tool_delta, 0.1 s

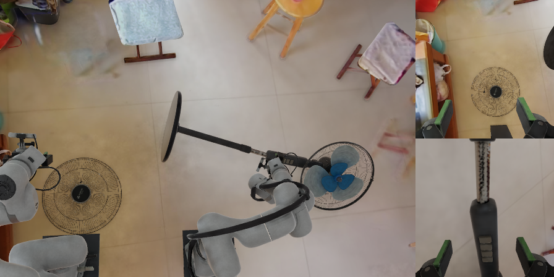R 727 2046 470, 15 84 53, 20 -55 81, 90. L -389 1462 330, -4 87 49, 100 2 4, 91. Camera 2250, 16 95 27, 99 -17 0

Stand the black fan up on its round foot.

R494502514494500498501
